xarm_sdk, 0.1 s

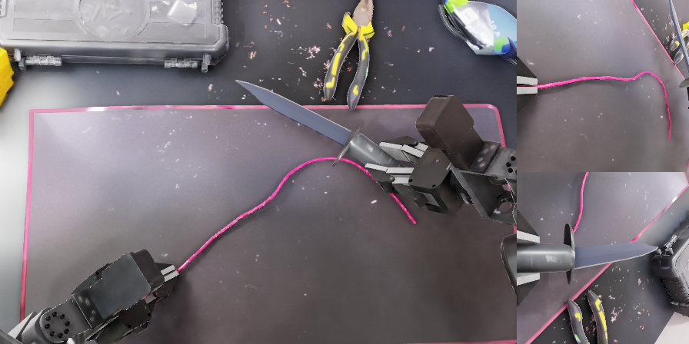R 355 -273 81, 37 49 -79, 80 -60 1, 30. L 216 16 25, 36 -60 -71, -85 -52 1, 3. Camera 145 1 860, 24 -13 -96, -3 -99 13
right.set_servo_cartesian([355.4, -273.2, 80.9, 179.5, -37.7, 53.5])
right.set_gripper_position(241)
left.set_servo_cartesian([215.9, 16.1, 24.8, 179.4, -44.9, -58.1])
left.set_gripper_position(22)

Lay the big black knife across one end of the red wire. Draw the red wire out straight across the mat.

right.set_servo_cartesian([342.9, -291.1, 79.9, 179.9, -38.0, 38.3])
right.set_gripper_position(0)
left.set_servo_cartesian([199.9, -10.0, 25.8, 179.9, -45.1, -73.0])
left.set_gripper_position(0)
